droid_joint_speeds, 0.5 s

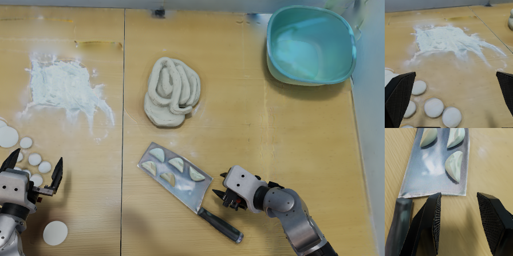R joints -6 -68 12 -22 37 34 39, 235 -159 56, 34 58 -74, 85 -52 -1, 33. L joints 2 12 27 -24 -5 32 -38, 297 221 79, 92 -22 -32, -23 -97 1, 82. Camera 168 24 839, 24 -15 -96, -4 -99 15

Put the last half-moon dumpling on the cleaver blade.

[-0.32, 0.06, 0.02, 1.87, -0.52, -1.84, 1.40, 0.59, 0.00, 0.00, 0.00, 0.00, 0.00, 0.00, 0.00, 0.00]
